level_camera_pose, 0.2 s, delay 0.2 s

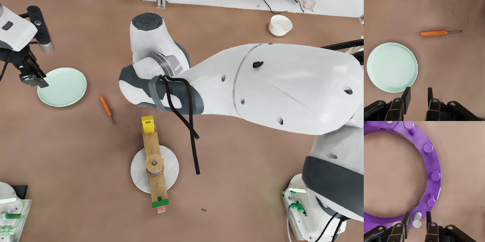R -64 660 378, -3 100 2, 17 2 -99, 29. L -359 497 324, 0 100 0, 46 0 -89, 31. Camera 706, 10 92 39, 99 -10 0
R484665344497600502517502401029 L410624331500600500546500411031

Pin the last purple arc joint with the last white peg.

R485664344497600502517502402028
